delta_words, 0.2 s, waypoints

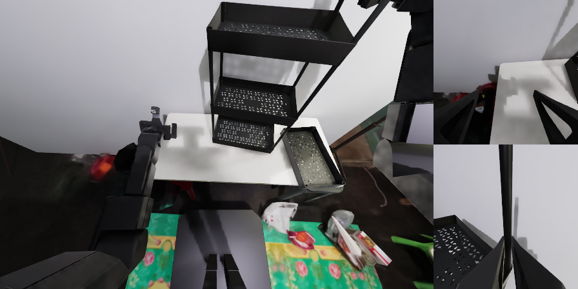R 323 74 498, -40 3 92, 90 -17 40, 11. L -251 509 396, -10 52 85, 99 16 2, 99. Base. Camera 685, 0 87 50, 100 0 0

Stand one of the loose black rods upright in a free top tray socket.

R right 4 down 2 away 2 tipnear 1 tipleft 3 close 11 L left 1 up 1 tipaway 0 B500500500
